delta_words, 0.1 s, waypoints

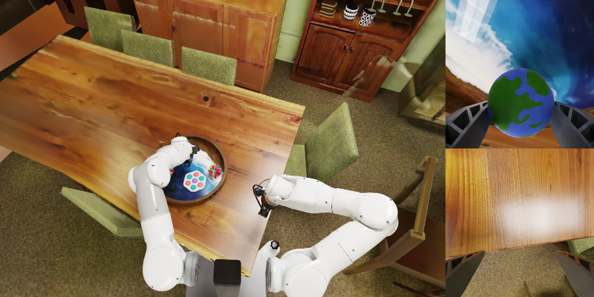R 200 1187 450, -4 98 17, 48 -13 87, 81. L -200 1249 784, -2 88 48, -98 7 -16, 52. Camera 1319, 0 84 54, 100 0 0

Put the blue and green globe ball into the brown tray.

L left 16 down 7 away 15 tipaway 1 cw 3 tipleft 3 close 40
